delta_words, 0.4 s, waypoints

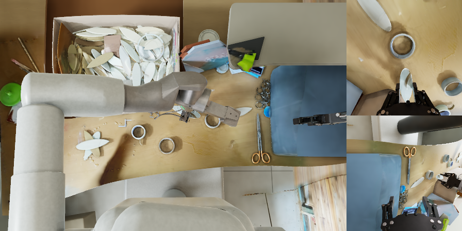R 388 862 133, -58 81 1, -81 -58 -4, 68. L 45 951 181, 0 100 0, -33 0 -95, 29. Camera 988, 0 98 17, 100 0 0

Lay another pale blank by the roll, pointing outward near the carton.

R right 0 open 2 L right 6 down 7 away 1 ccw 1 close 12
